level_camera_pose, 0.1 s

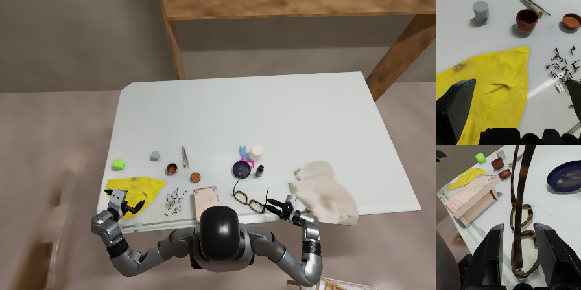R 201 967 236, -86 22 47, 51 39 76, 26. L -341 918 250, 38 60 70, 89 -3 -46, 81. Camera 1048, -1 88 47, 100 1 0
R550742309414522547551539576026 L415729313538560570589497454081

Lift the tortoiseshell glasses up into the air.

R549743310414520547551539577025
